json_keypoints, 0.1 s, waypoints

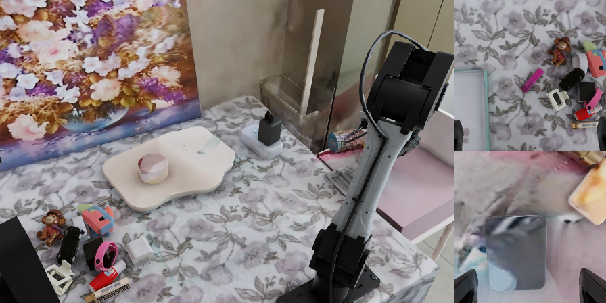R 212 -575 29, 24 3 -97, 18 -98 2, 74. L 283 272 310, 47 0 -88, -1 -100 -1, 98. Camera -283 143 706, 67 -38 -64, -49 -87 0
{"right": {"points": [183.2, -578.3, 145.0, 203.7, -528.9, 27.8, 220.2, -621.0, 29.2]}, "left": {"points": [226.0, 271.9, 415.3, 282.0, 213.3, 308.9, 283.6, 331.5, 310.3]}}

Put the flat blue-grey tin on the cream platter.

{"right": {"points": [186.8, -571.4, 131.1, 208.1, -519.1, 15.4, 225.1, -610.9, 14.7]}, "left": {"points": [225.9, 271.9, 415.4, 281.9, 213.2, 309.0, 283.5, 331.4, 310.3]}}
